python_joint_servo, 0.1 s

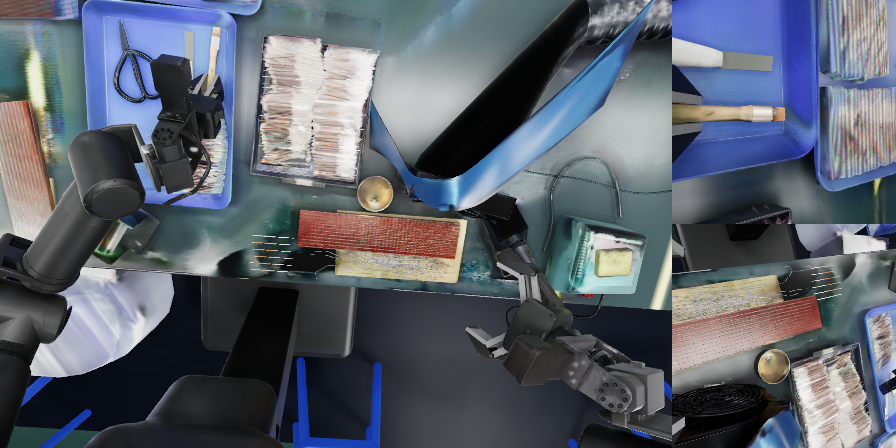R joints 96 -53 -80 -131 -31 6 64, 210 -395 233, 15 52 -84, 96 -26 0, 104. L joints -24 20 -39 -93 68 48 54, 495 76 21, 58 -5 -81, -8 -100 0, 15. Camera 447 -154 797, -25 -2 -97, 7 -100 1
right.servo_j([1.681, -0.929, -1.400, -2.281, -0.537, 0.099, 1.113])
right.gripper.move(0.104)
left.servo_j([-0.422, 0.351, -0.676, -1.629, 1.193, 0.835, 0.946])
left.gripper.move(0.015)

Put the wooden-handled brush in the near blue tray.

left.servo_j([-0.422, 0.353, -0.676, -1.630, 1.194, 0.835, 0.946])
left.gripper.move(0.030)
